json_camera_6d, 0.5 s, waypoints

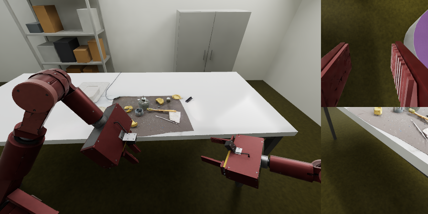R 187 159 525, -75 -3 66, 57 -52 63, 92. L -83 156 450, 47 71 52, -8 62 -78, 30. Base. Head 0 39. Camera 581, -1 -79 -62
{"right": {"position": [0.187, 0.159, 0.525], "rotation": [-0.322, -0.852, -0.412, 0.573, -0.522, 0.632], "gripper": 0.092}, "left": {"position": [-0.083, 0.156, 0.450], "rotation": [0.879, -0.325, -0.348, -0.080, 0.620, -0.781], "gripper": 0.030}, "base": [0.000, 0.000, 0.000], "head": [0.000, 0.675]}

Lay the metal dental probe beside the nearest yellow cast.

{"right": {"position": [0.187, 0.159, 0.525], "rotation": [-0.323, -0.852, -0.412, 0.573, -0.522, 0.632], "gripper": 0.092}, "left": {"position": [-0.083, 0.156, 0.450], "rotation": [0.879, -0.325, -0.348, -0.080, 0.620, -0.780], "gripper": 0.030}, "base": [0.024, 0.000, 0.000], "head": [0.000, 0.673]}
